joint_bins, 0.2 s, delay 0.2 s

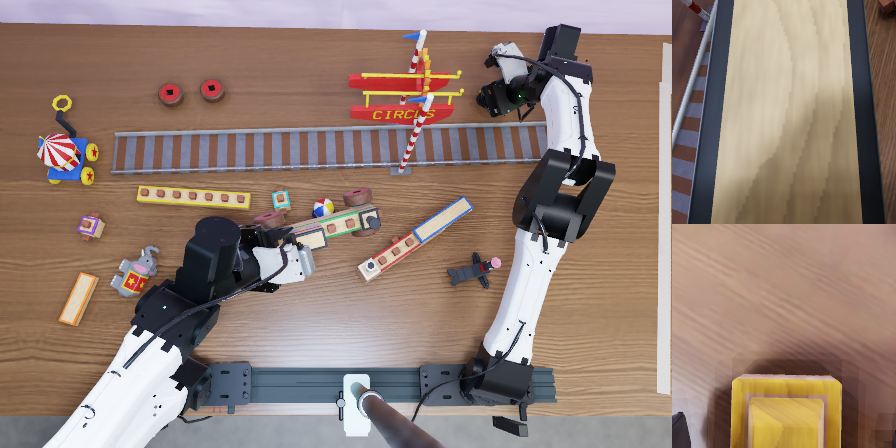R joints -15 156 137 -49 -20 -40, 597 -342 20, 43 25 -86, 49 -87 -1, 64. L joints -27 51 28 -17 17 52, 231 80 167, 53 -60 -60, -83 -25 -50, 31. Camera 40 21 912, 28 -2 -96, 0 -100 2

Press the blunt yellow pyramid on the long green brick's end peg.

128 127 127 129 129 128 55 128 128 128 128 128 128 0
